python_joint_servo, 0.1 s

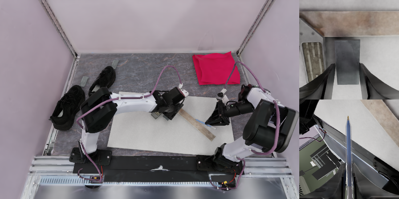R joints -22 90 52 -75 -45 -18, 167 -253 115, -2 77 -64, -22 -63 -75, 9. L joints -59 114 79 -24 -9 -15, 241 -78 49, 38 -35 -86, -66 -75 1, 37. Camera -139 -13 851, 49 5 -87, 6 -100 -3
right.servo_j([-0.378, 1.572, 0.905, -1.316, -0.786, -0.322])
right.gripper.move(0.009)
left.servo_j([-1.023, 1.988, 1.371, -0.410, -0.161, -0.267])
left.gripper.move(0.037)

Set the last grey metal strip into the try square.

right.gripper.move(0.000)
left.servo_j([-1.020, 2.015, 1.331, -0.357, -0.155, -0.257])
left.gripper.move(0.023)
